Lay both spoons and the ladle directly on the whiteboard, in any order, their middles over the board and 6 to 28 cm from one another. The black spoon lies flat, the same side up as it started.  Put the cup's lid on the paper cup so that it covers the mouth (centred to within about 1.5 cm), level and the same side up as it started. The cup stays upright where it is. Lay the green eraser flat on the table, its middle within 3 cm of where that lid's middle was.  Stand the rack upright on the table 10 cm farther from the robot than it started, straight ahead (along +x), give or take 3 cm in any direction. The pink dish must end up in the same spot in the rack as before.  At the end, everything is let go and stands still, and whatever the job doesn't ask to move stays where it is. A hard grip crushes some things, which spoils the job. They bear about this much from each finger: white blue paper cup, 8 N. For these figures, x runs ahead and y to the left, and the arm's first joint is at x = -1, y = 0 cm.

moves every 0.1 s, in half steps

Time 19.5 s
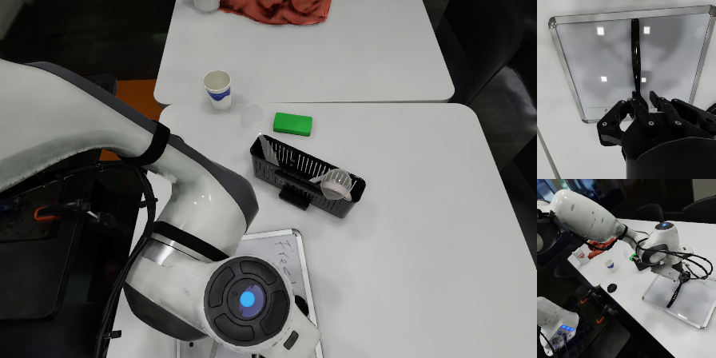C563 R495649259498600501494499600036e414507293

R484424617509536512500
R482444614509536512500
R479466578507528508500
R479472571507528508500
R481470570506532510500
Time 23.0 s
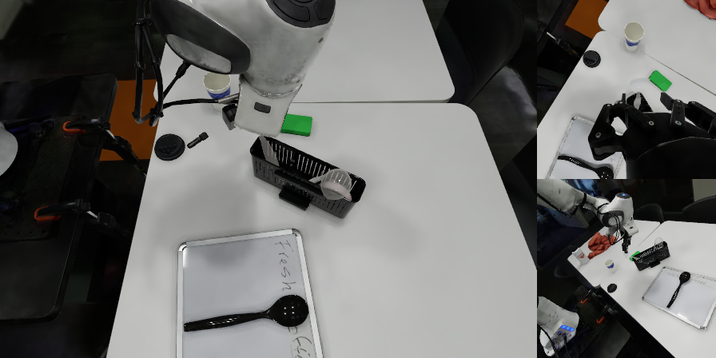C563 R493617347484592536586494551078e406485323

R491482525503510502500
R491484520503508504500
R491486516502506501500
R493488512
R493488508
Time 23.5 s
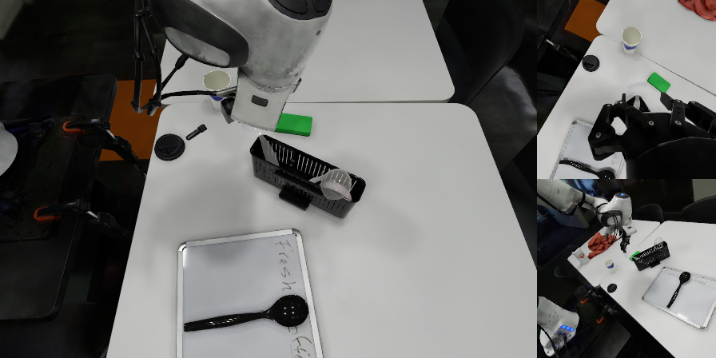C563 R492616349484592537587495549078e406484324

R494490506
R494490506
R495490504
R496492503
R498496499
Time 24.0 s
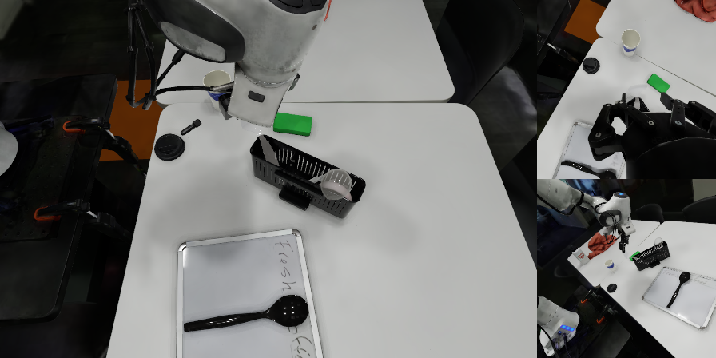C563 R492614350485591538588495548078e405483324

hold
R502502497
R504504497
R503504499
R504504500
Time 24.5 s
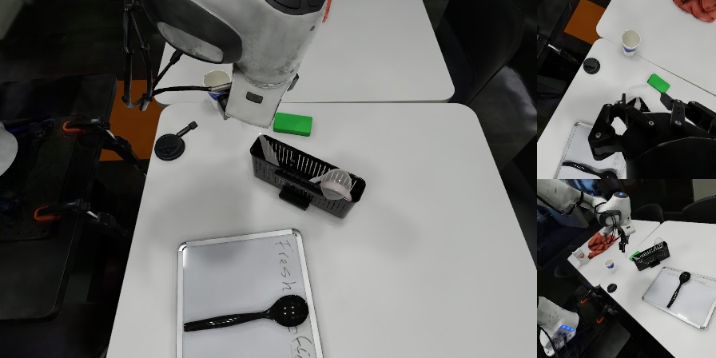C563 R491614349485591538588495547078e404483324

R504504500
R504504500
R504504500
R504504500
R503504499
R503504499
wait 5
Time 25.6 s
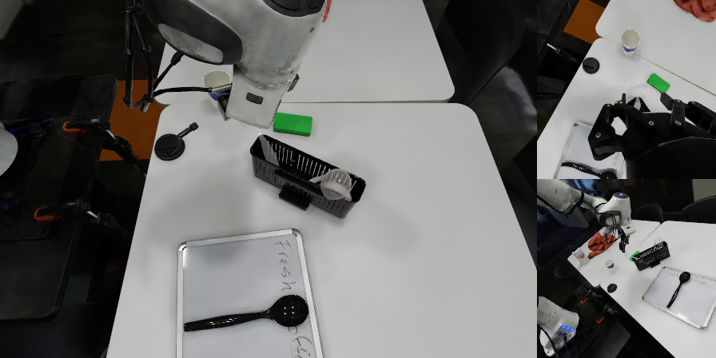C563 R491615350485591538588495547078e405484324

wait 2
R502526505499500502500
R500550509
R500556512
R497560517
R498552520
R500542521
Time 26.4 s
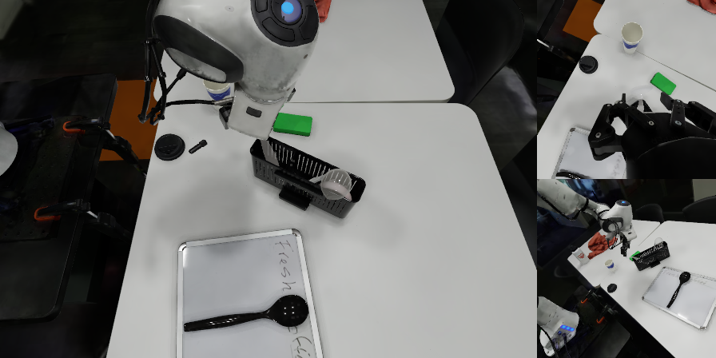C563 R490624351484591538588496547078e409487324

R501534519
R500524516
R501518514
R502516513
R500516512
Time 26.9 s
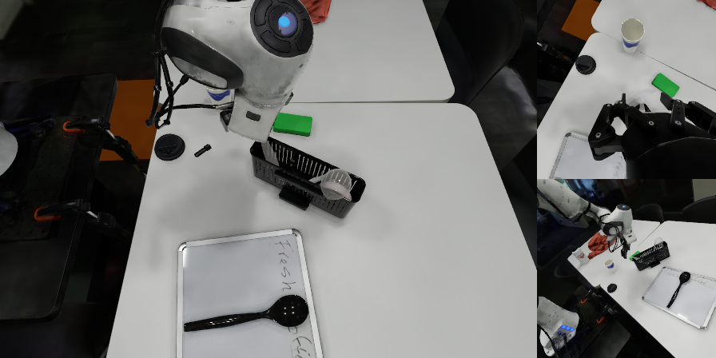C563 R490629353484591537588496547078e411490324

R500518512
R500518512
R501514510
R502508508
R502504508
